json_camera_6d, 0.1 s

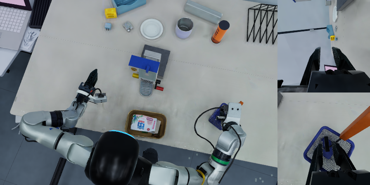R 354 86 1069, 6 -42 91, 99 11 -2, 22. L -173 -77 1046, 38 -86 33, -11 31 94, 29. Camera 1130, 0 -28 -96
{"right": {"position": [0.354, 0.086, 1.069], "rotation": [0.090, -0.901, -0.423, 0.994, 0.108, -0.019], "gripper": 0.022}, "left": {"position": [-0.173, -0.077, 1.046], "rotation": [0.917, 0.399, -0.027, -0.108, 0.312, 0.944], "gripper": 0.029}}

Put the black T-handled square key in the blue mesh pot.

{"right": {"position": [0.351, 0.086, 1.070], "rotation": [0.089, -0.900, -0.426, 0.994, 0.105, -0.014], "gripper": 0.022}, "left": {"position": [-0.173, -0.077, 1.046], "rotation": [0.917, 0.397, -0.026, -0.109, 0.312, 0.944], "gripper": 0.030}}
